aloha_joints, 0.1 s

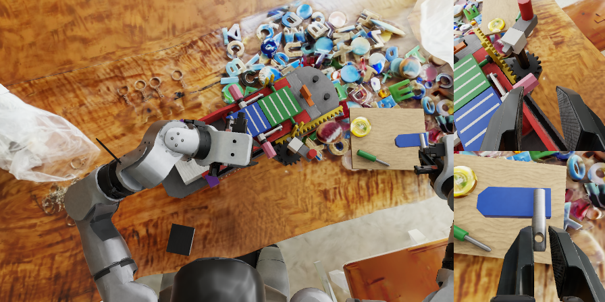R joints -79 -107 81 21 86 34 34, 303 -385 83, 69 7 -72, 12 -99 2, 12. L joints -91 46 -38 -8 -45 57 -59, 272 -46 158, 3 -80 -60, -98 11 -19, 25. Camera 117 -2 846, 23 1 -97, 4 -100 0
[-1.586, 0.805, -0.670, -0.145, -0.793, 0.992, -1.022, 0.30, -1.380, -1.862, 1.417, 0.366, 1.502, 0.593, 0.595, 0.14]

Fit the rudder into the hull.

[-1.601, 0.823, -0.692, -0.157, -0.752, 0.938, -1.055, 0.29, -1.440, -1.845, 1.365, 0.364, 1.458, 0.692, 0.621, 0.00]
